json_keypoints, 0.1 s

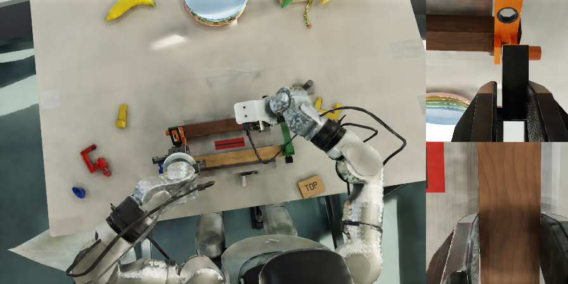R 338 -15 83, -1 42 -91, 100 5 1, 30. L 272 171 165, 53 6 -84, -9 100 1, 14. Camera 176 101 833, 16 -2 -99, -10 -99 0
{"right": {"points": [339.9, -66.0, 191.5, 313.5, -16.1, 82.7, 363.3, -13.8, 83.0]}, "left": {"points": [208.1, 164.0, 266.1, 270.6, 187.5, 164.9, 273.7, 153.8, 164.7]}}

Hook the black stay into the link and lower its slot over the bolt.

{"right": {"points": [340.0, -66.0, 191.5, 328.4, -15.5, 82.8, 348.4, -14.6, 82.9]}, "left": {"points": [207.0, 164.0, 255.6, 270.9, 179.8, 154.8, 272.6, 159.9, 154.7]}}
